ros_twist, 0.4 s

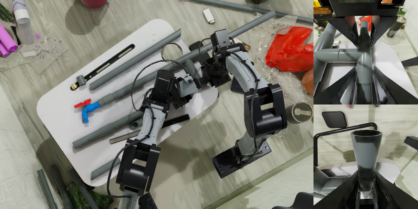R 300 -254 18, -1 26 -96, -100 1 1, 35. L 301 -180 19, 0 -76 -65, -100 0 0, 40. Camera 151 42 1285, 12 -7 -99, -46 -89 0

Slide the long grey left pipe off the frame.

right_twist: {linear: {x: 0.000, y: 0.000, z: 0.000}, angular: {x: 0.00, y: 0.00, z: 0.00}}
right_gripper: {position: 0.000}
left_twist: {linear: {x: -0.002, y: 0.003, z: -0.006}, angular: {x: 0.02, y: 0.01, z: 0.01}}
left_gripper: {position: 0.048}
